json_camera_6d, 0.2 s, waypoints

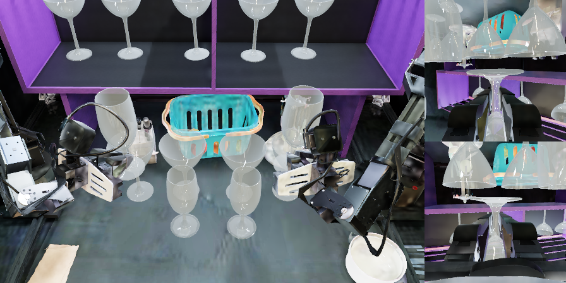R 167 27 748, -22 -43 88, -97 14 -18, 9. L -177 32 744, 57 -32 75, -80 -40 44, 4. Camera 745, 1 -75 -66
{"right": {"position": [0.167, 0.027, 0.748], "rotation": [0.047, 0.894, 0.445, -0.975, 0.138, -0.176], "gripper": 0.009}, "left": {"position": [-0.177, 0.032, 0.744], "rotation": [-0.160, 0.856, 0.491, -0.803, -0.403, 0.440], "gripper": 0.004}}

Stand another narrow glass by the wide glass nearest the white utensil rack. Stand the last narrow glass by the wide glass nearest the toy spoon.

{"right": {"position": [0.184, 0.083, 0.777], "rotation": [0.041, 0.889, 0.456, -0.994, 0.084, -0.074], "gripper": 0.000}, "left": {"position": [-0.187, 0.086, 0.775], "rotation": [-0.177, 0.846, 0.502, -0.775, -0.435, 0.459], "gripper": 0.000}}
